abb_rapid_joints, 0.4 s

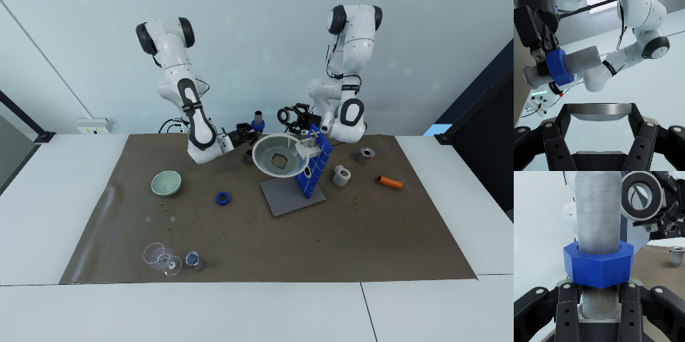R joints 11 9 9 -137 85 83 -144, 289 2 194, -50 86 7, 86 51 -3, 37. L joints -9 -15 1 -151 -79 77 63, 287 116 268, -35 -94 4, -24 13 96, 68. Camera 1044 -33 878, -59 3 -81, 2 100 2
T_ROB_R: MoveAbsJ [11.2,8.5,9.4,-137.4,85.2,83.4,-144.0], vmax, fine, tool0;
T_ROB_R: g_MoveTo 36.8;
T_ROB_L: MoveAbsJ [-9.4,-15.1,0.7,-151.1,-79.3,77.1,62.7], vmax, fine, tool0;
T_ROB_L: g_MoveTo 68.3;

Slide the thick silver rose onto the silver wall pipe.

T_ROB_R: g_MoveTo 0.0;
T_ROB_L: MoveAbsJ [-14.3,-16.2,0.1,-151.6,-94.0,73.5,93.1], vmax, fine, tool0;
T_ROB_L: g_MoveTo 27.9;
